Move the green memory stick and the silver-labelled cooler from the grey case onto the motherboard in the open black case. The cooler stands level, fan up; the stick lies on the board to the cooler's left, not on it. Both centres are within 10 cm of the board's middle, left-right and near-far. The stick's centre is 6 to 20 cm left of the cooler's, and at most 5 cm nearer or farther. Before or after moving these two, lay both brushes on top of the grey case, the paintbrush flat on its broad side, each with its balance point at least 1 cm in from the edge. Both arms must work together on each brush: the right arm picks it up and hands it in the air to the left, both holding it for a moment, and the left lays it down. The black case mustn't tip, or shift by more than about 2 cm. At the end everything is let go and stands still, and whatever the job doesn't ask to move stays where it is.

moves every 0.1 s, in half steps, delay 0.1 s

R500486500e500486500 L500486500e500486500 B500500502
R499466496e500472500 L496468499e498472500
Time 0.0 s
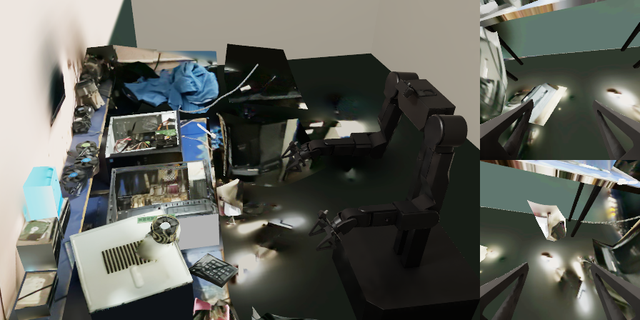C534 R555837735416554498488485598099e671814757 L575840600419555480486515598100e692815610

R499454496e500458500 L496454499e498458500
R498442498e500446500 L498444500e500446500
R498432498e500438500 L500436500e500436500
R498424498e500430500 L500430500e500430500
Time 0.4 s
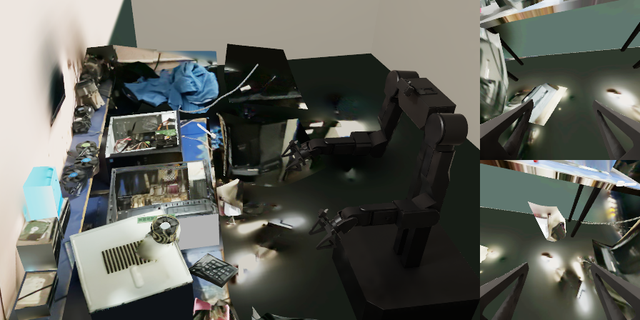C534 R555835735416554498488485598099e671812757 L575838600419555480486515598100e692813610

R498418498e500422500 L500424498e500422500
R496410497e500414500 L498418500e500414502
R496410497e500406500 L496414501e500406502
R496410499e500398498 L498414500e500398502
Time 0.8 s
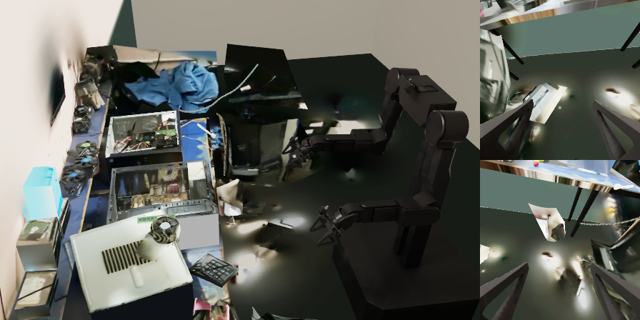C534 R556830735417555498488485598099e671809757 L576834600420556480485514598100e692810610

R496412497e503392496 L498414502e501392504
R496410497e503384492 L496412501e501384508
R496410497e505378491 L496412503e501376510
R494408497e506370489 L496412501e500370512
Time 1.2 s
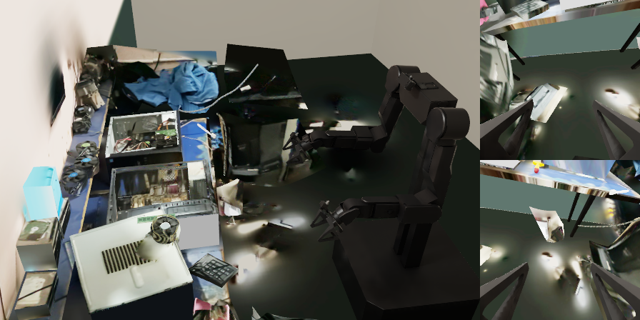C534 R556824735417556498488485598099e671806758 L576827599420557480485514598100e692807609

R494420497e506376487 L494424501e500376514
R492432497e506384485 L492436501e500382516
R492430497e506376483 L494434501e500374516
R494436497e506382483 L496440501e500380516
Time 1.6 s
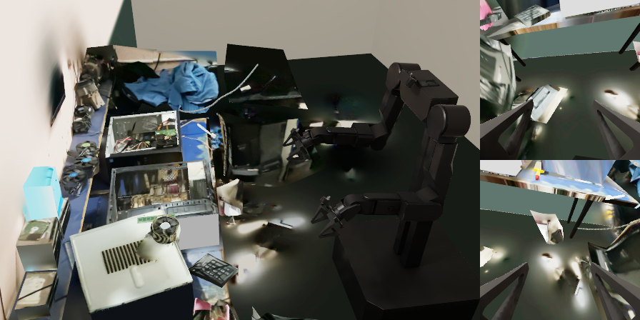C534 R556819735417555498488485598099e671802759 L576822599420556480485514598100e692804609

R494426497e506374483 L494432501e500372516
R494434497e506380483 L496440501e500378516
R492440497e506386483 L494444501e500384516
R494432497e506378483 L494438501e500376516
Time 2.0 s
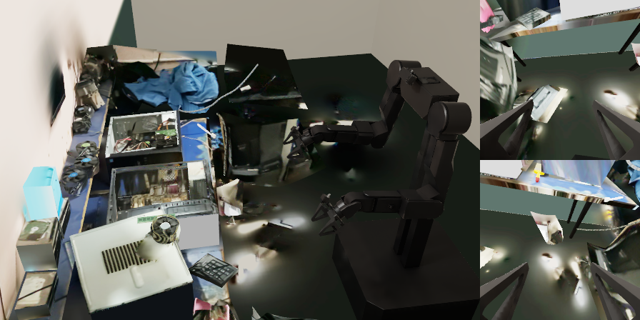C534 R556816735417555498488485598099e671799759 L576819599420556480485514598100e692801609

R494436497e506384483 L496440501e500382516
R494428497e506376483 L494430501e500374516
R494436497e506382483 L496440501e500380516
R494426497e506374483 L494432501e500372516
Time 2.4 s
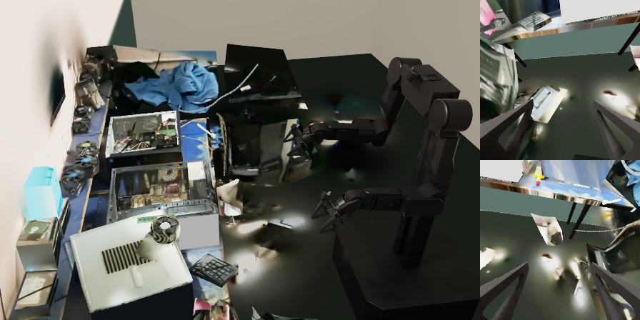C534 R556813735417555498488485598099e671796759 L576816599420556480485514598100e692798609

R494434497e506380483 L496440501e500378516
R492424497e506372483 L494430501e500370516
R494432497e506378483 L494438501e500376516
R493436495e506384483 L494442501e500382516
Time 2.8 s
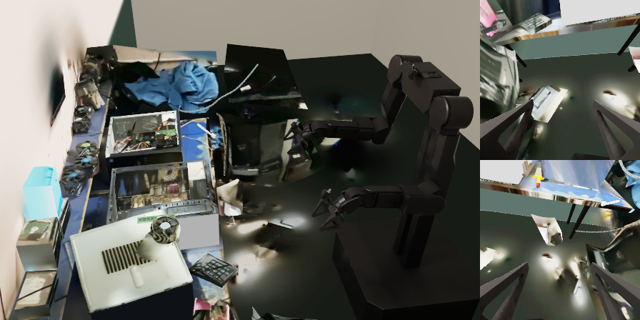C534 R557810735417556498488485598099e671793759 L576813599420556480485514598100e692795609

R492430497e506376483 L494434501e500374518
R495436495e506382483 L496440501e500380516
R495426495e506374483 L494432501e500372516
R495434495e506380483 L496440501e500378516
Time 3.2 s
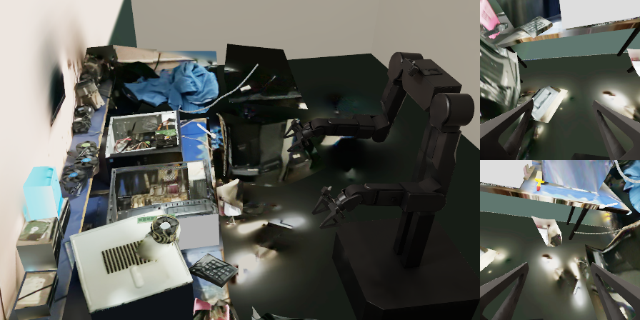C534 R556807735417555498488485598099e671790759 L576810599420556480485514598100e692792609

R492426497e506372483 L494432501e500372516
R494434497e506378483 L496438501e500378516
R492438497e506384483 L494444501e500384518
R492446497e506390483 L494450501e500390518
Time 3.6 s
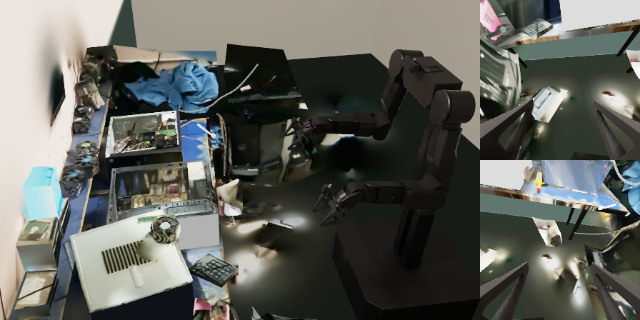C534 R556804735417555498488485598099e671787759 L576807600420556480485514598100e692789609

R494450497e506396483 L496456499e500396516
R496456497e506402483 L498458500e500402514
R496456499e506408485 L498464500e500408514
R498460498e506414485 L498464498e500414514
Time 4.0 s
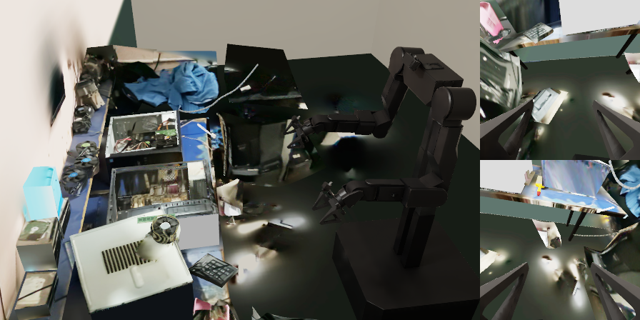C534 R556802735416554498488484598099e671785759 L576805599419555480485514598100e692786609

R498462498e506420485 L498464498e500418512
R499464494e506426485 L498464502e500424512
R501464496e506432487 L500464502e500430512
R500464498e505436491 L500464502e500436512
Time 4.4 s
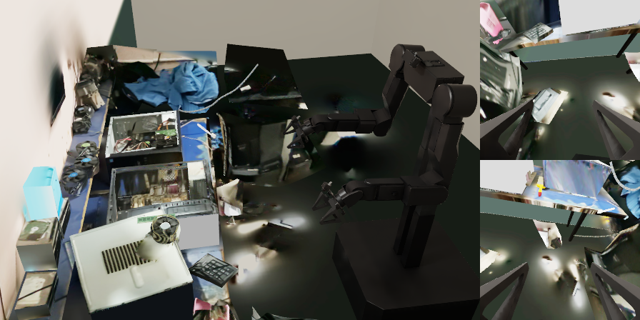C534 R556801734416554497487484598099e671782758 L575805600419555480486515598100e692783609

R500464502e503442494 L500464498e501442508
R502468502e505446495 L503466496e501446506
R502468502e504452497 L502466498e502452502
R502468500e502458498 L502466500e502458502
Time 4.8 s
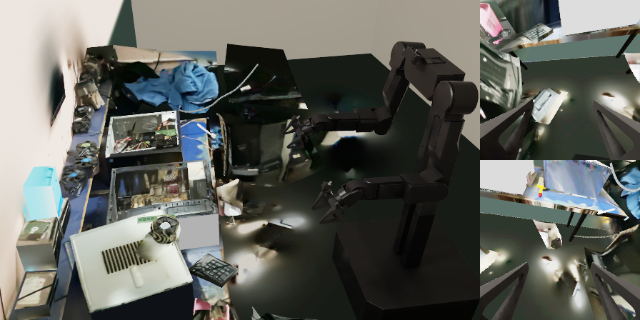C534 R555801734416554497487484598099e671779757 L575804600419555480486515598100e692780610

R500466500e502464500 L502470500e502464502
R502474500e502470500 L500474502e502470502
R500478500e502476500 L500480500e502476502
R500484500 L500486500
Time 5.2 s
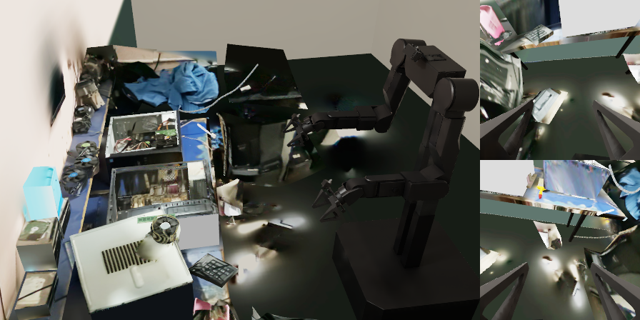C534 R555798734416554497487484598099e671776757 L575801600419555480486515598100e692777610

R500490500 L500492500
R500496500
hold
hold
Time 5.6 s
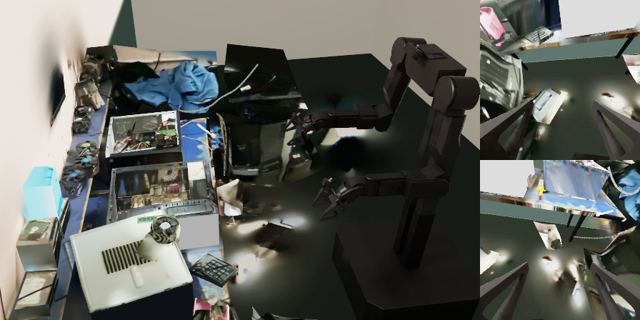C534 R555797734416554497487484598099e672775757 L575800600419555480486515598100e692776610

R548492502499500496500 L531468480505496495500
R594488507495498491500 L558434457508492487500
R628482507493498491500 L568392443507492495500
R629484513497498492500 L571388435505492495500
R620470510495498495500 L575394437505492493500
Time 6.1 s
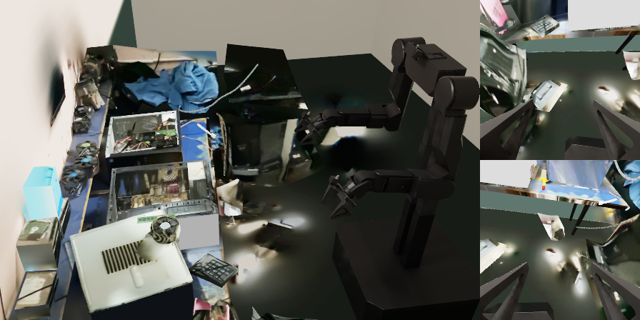C534 R573797734421561495485489598099e686775759 L585791593427566481482509598100e697775607

R617470512495498493500 L570394443507492495500
R619472514497498492500 L572396441505492493500
R621474514497498492500 L572396441503492492500
R621474514497496494500 L572396441503492492500
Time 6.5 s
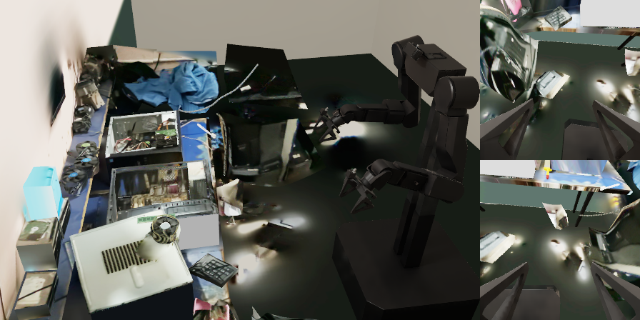C534 R596794736425566492485495599099e707771762 L600774581435574482476503597100e702771598

R623476515497496492500 L574400443505492491500
R621476514499496490500 L571398441503492492500e551400358
R619474512497496492500 L568396443503492492500e577332304
R574480508 L554438461488502486500
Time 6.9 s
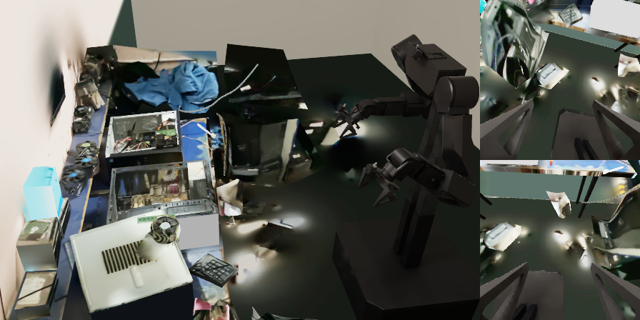C534 R620791738430571488483500599099e728761765 L614756569442580485467493594100e707762582

R529488508 L518478498489506494500
R494488501 L500514526504506499500
R492488501 L500504516
R492488501 L501500510
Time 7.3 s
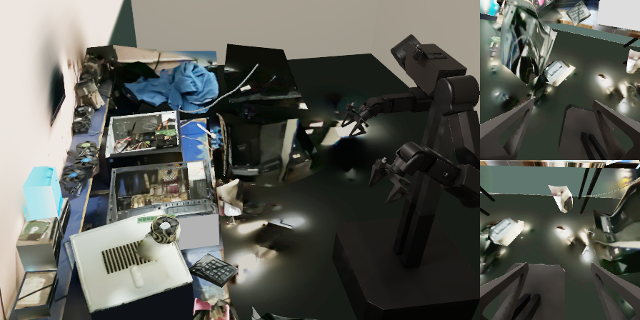C534 R628791738433573487483501598099e736754767 L619751565445582482467499594100e714748567

R492488501 L501498510
R492490501 L501498508
R494494501
R496496499
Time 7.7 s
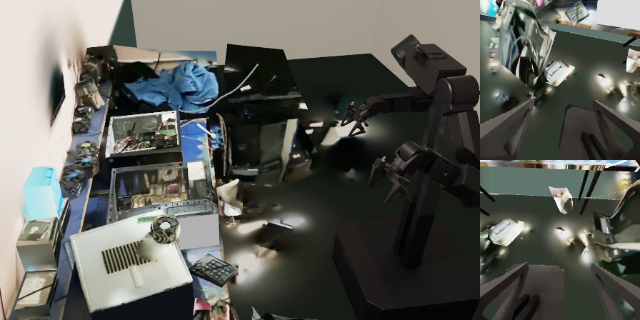C534 R627790738432572487482501598099e735754767 L619751566445582482468499595100e714748567

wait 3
B505499500
B510499500
B515499500
B519498500
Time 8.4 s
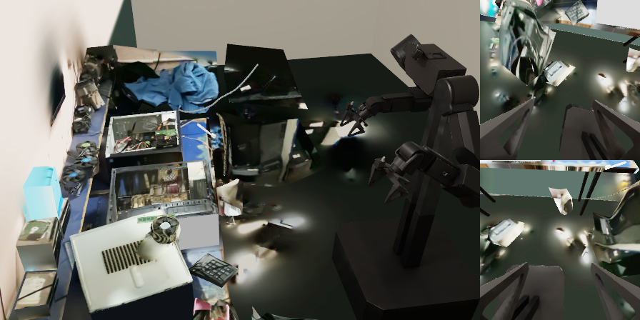C534 R626790738432572487482501598099e734755767 L618751566445582482468500595100e713748567

B520498500
B521498500
B521497499
B521497499
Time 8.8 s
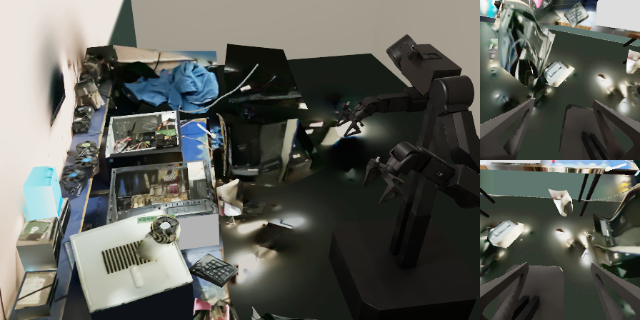C534 R621790737432572487482501598099e729755767 L614751566445582482468500595100e708748566

B521497499
B520497499
B520498499
B520498499
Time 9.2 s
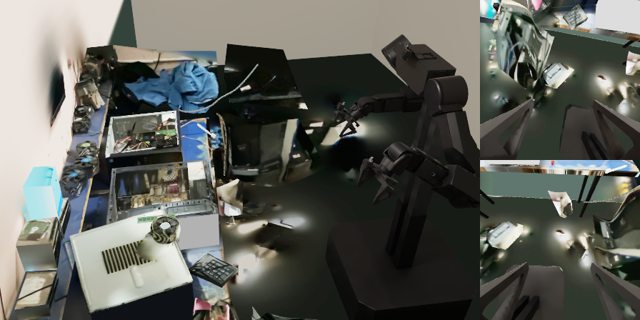C534 R616790737431572487482501598099e724755766 L608751566445582482469500595100e703748566

B520498499
B520498499
B521497500
B521497500
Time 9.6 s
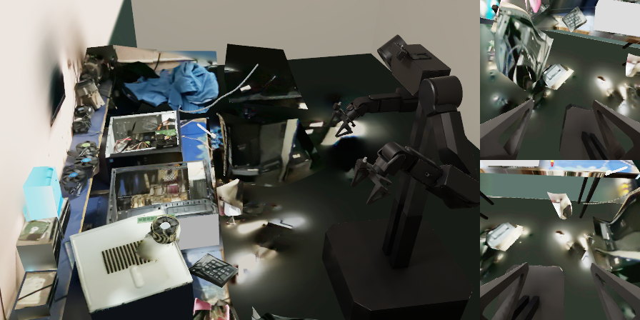C534 R611790737431572487482501598099e719755766 L603751566445582482469500595100e698748566

B521497499
B521497499
B520497499
B520497499
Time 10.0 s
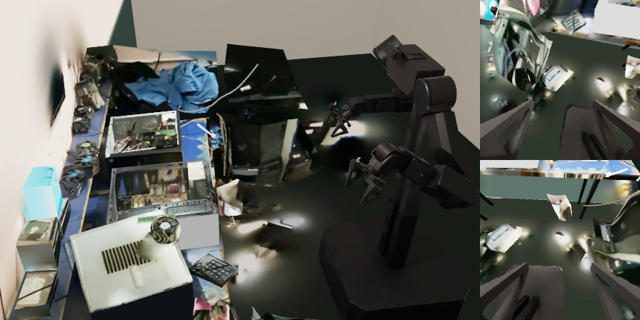C534 R606790737431572487482501598099e714755766 L598751565445582482469500595100e693748565

B520498499
B520498499
B520498499
B521497500
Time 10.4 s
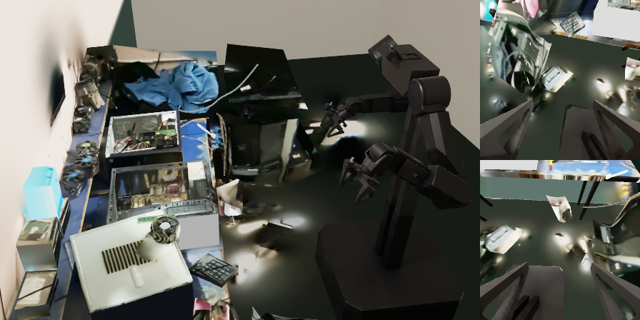C534 R601790737431572487482501598099e710755765 L593751565445582482469500595100e687748565

B521497500
B521497499
B521497499
B520498499
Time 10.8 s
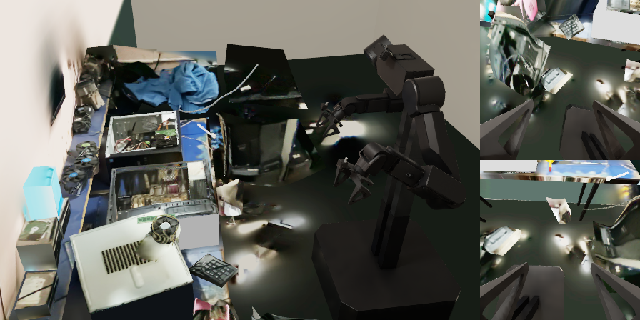C534 R596790737431572487482501598099e705755765 L587751565445582482469500595100e682748565

B520498499
B520498500
B520497500
B521497499
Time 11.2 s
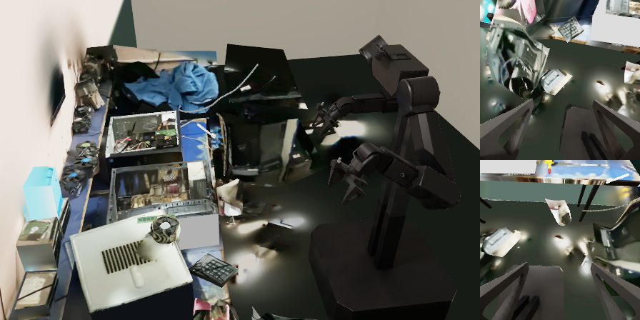C534 R591790736431572487483501598099e700755765 L582751565445582482469500595100e677748565

B521497499
B521497499
B521497499
B520498499
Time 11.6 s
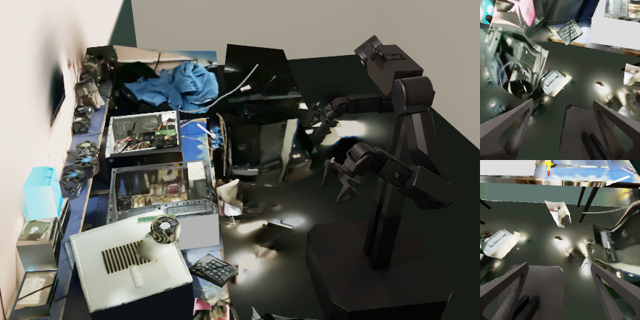C534 R586790736431572488483501598099e695755765 L577751565445582483469500595100e672748564

B520498499
B520498499
B520497500
B520497500
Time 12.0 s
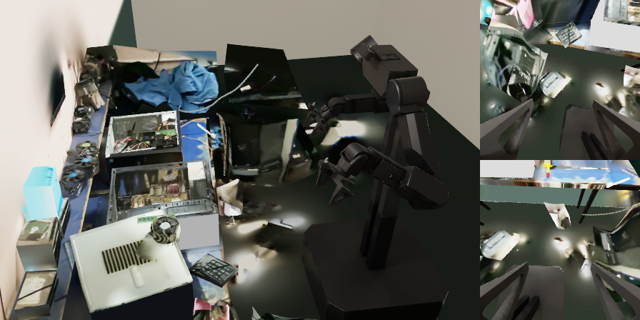C534 R581790736431572488483501599099e690755764 L572751565445582483469500595100e667748564

B521497499
B521497499
B521498499
B521498499
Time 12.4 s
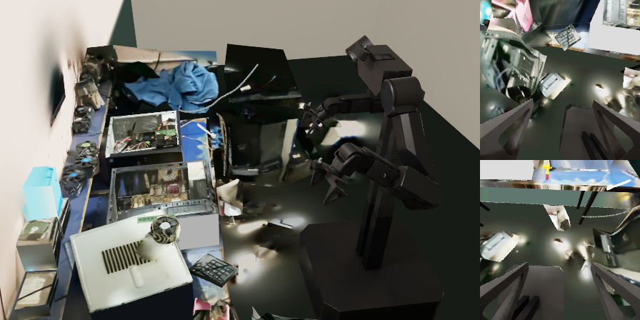C534 R576790736431572488483501599099e685755764 L567751565445582483470500595100e661748564

B520498499
B520497499
B520497500
B520497500
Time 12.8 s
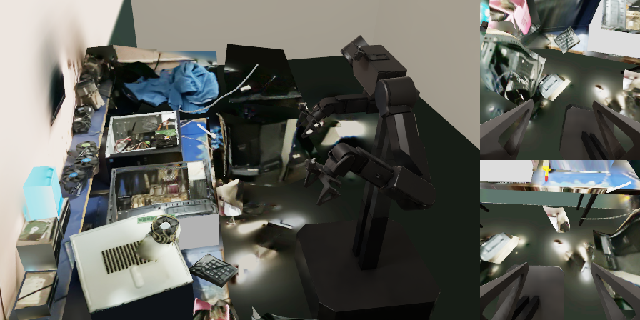C534 R571790736431572488483501599099e680755764 L561751564445582483470500595100e656748563

B520497499
B521498499
B521498499
B521498499
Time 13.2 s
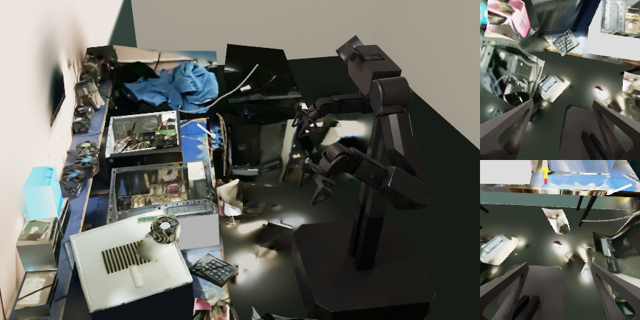C534 R566790736431572488483501599099e675755763 L556751564445582483470500595100e651748563

B521497499
B520497499
B520497500
B520497500
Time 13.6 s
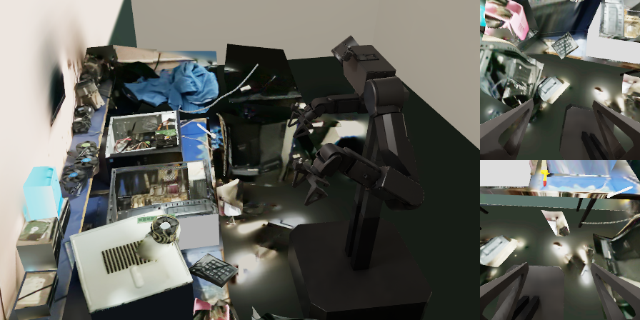C534 R561790736431572488483501599099e670755763 L551751564445582483470500595100e646748563

B520497499
B520498499
B521498499
B521498499
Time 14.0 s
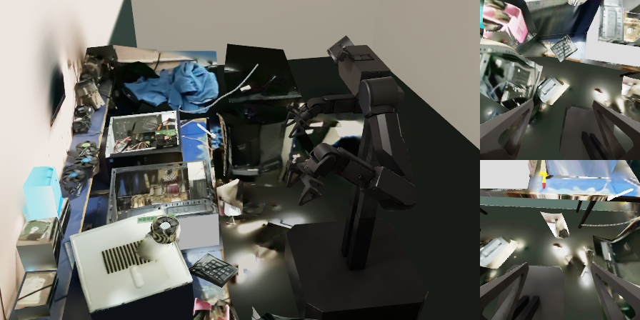C534 R556790736431572488483501599099e665755763 L546751564445582483470500595100e641748563

B521497500
B521497499
B520497499
B520497499
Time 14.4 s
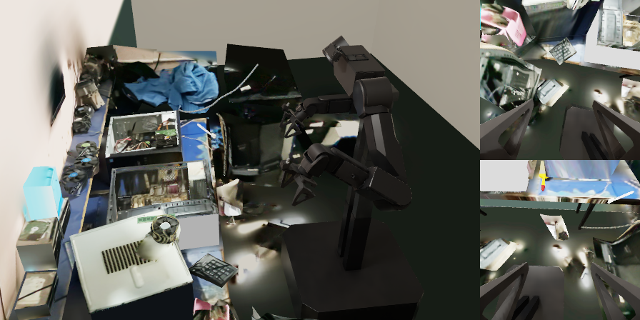C534 R551790735431572488484501599099e660755763 L540751564445582483470500595100e635748563

B520498499
B520498499
B520498499
B521497500
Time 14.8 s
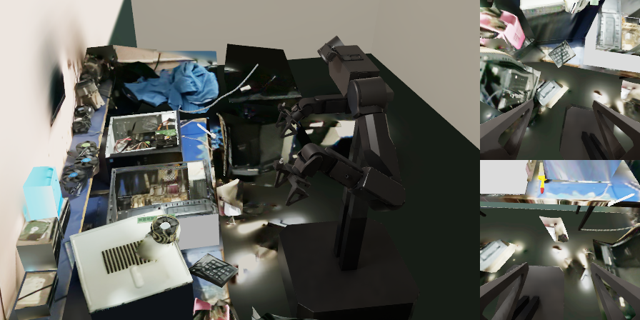C534 R546790735431572488484501599099e655755762 L535751564445582483470500595100e630748562

B521497499
B521497499
B521497499
B520497500
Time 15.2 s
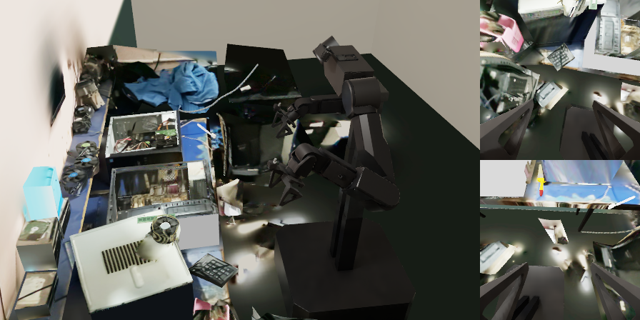C534 R541790735431572488484501599099e650755762 L530751564445582483470500596100e625748562

B520498500
B520498499
B520498499
B521497499
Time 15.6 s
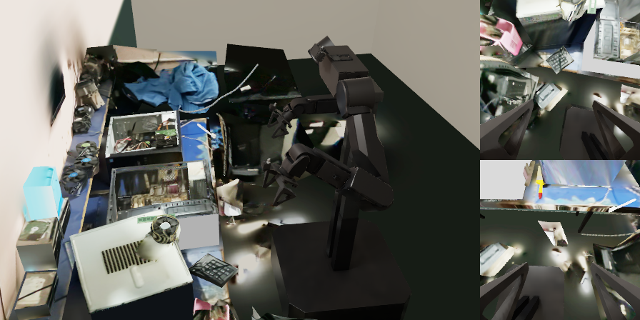C534 R536790735431572488484501599099e645755762 L525751564445582483470500596100e620748562

B521497499
B521497499
B521497499
B520498500
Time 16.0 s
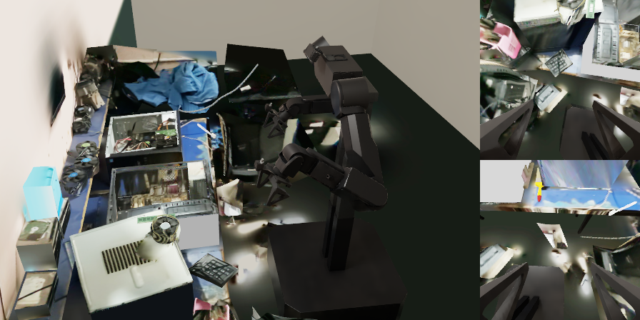C534 R531790735431572488484501599099e640755762 L520751564445582483471500596100e614748562

B520498500
B520498499
B520497499
B520497499
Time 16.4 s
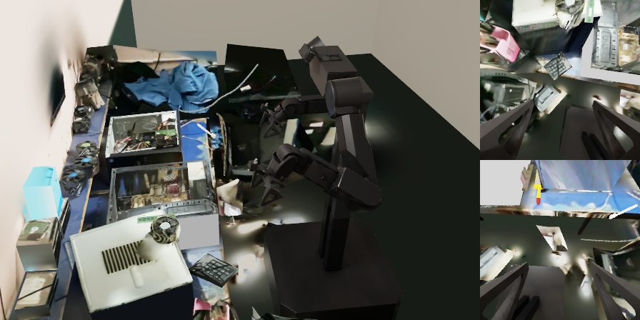C534 R526790735431572489484501599099e635755761 L515751563445582483471500596100e609748562

B520497499
B521497499
B521498499
B521498500
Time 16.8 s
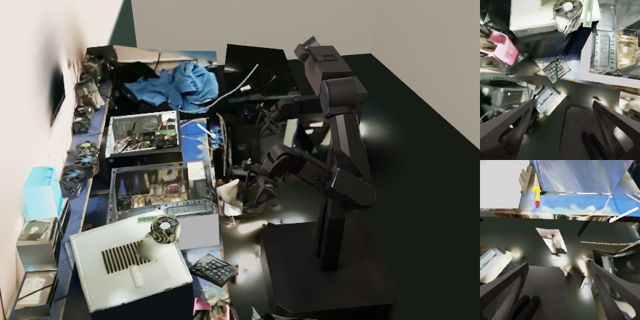C534 R521790735431572489484501599099e630755761 L509751564445582483471500596100e604748561

B521498499
B520497499
B520497499
B520497499
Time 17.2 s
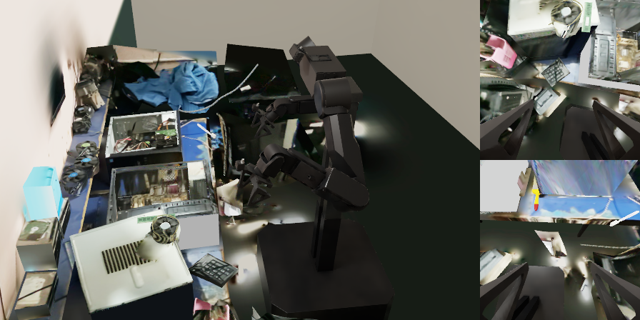C534 R516790735431572489484501599099e625755761 L504751563445582484471500596100e599748561

B520497500
B521498499
B521498499
B521498499
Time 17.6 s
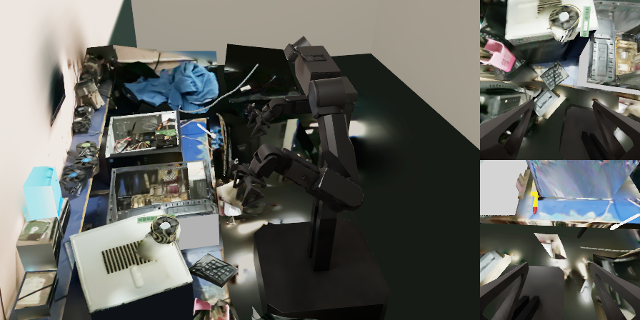C534 R511790735431572489485501599099e620755761 L499751563445582484471500596100e594748561

B521497499
B520497499
B520497500
B520497500
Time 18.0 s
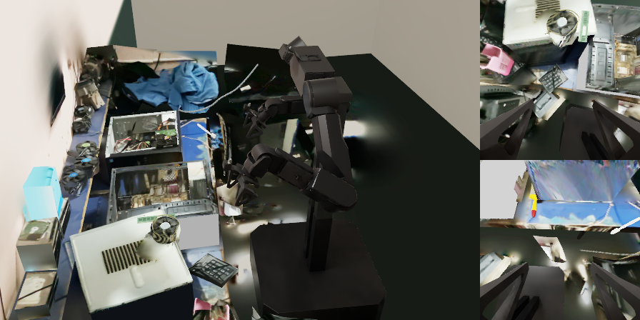C534 R506790735431572489485501599099e615755761 L494751563445582484471500596100e588748561

B520498499
B520498499
B520498499
B521497499
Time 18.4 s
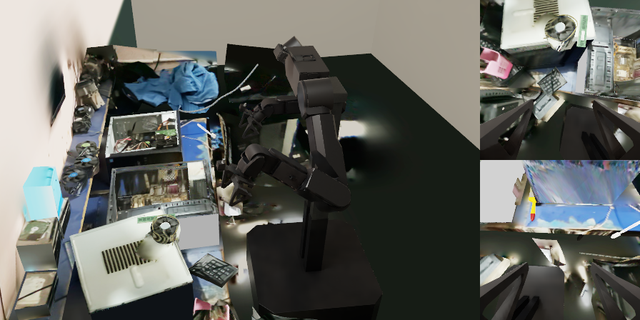C534 R501790734431572489485501599099e610755760 L489751563445582484471500596100e583748561

B521497499
B521497500
B521497500
B520498499
